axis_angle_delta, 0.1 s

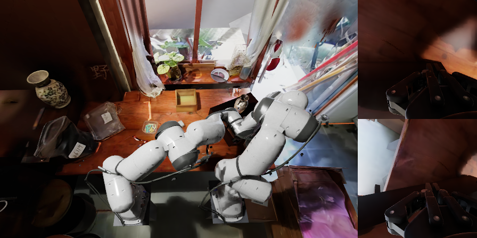R 379 -547 58, -15 39 -91, -37 83 42, 11. L 310 -386 67, 3 4 -100, -41 91 2, 10. Camera -198 0 1203, 52 0 -85, -2 -100 -1

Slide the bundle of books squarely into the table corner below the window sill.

right position: 0.3 1.7 0.9; rotation: -0.52 -0.85 0.02 2.0; gripper: 1.0
left position: 0.9 0.2 -0.2; rotation: -0.72 -0.69 -0.03 1.1; gripper: 1.0
